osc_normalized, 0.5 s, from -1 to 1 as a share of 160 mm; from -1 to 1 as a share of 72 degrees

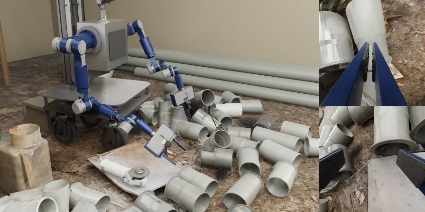R 581 -316 156, 76 13 -63, -34 -75 -57, 86. L 483 197 185, 26 8 -96, -61 -76 -23, 4. Camera 999 -1733 967, -33 88 -34, 94 35 0

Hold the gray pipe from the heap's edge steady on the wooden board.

[0.000, 0.000, 0.000, 0.000, 0.000, 0.000, -1.00, 0.073, 0.136, 0.010, 0.044, -0.116, 0.132, 0.91]
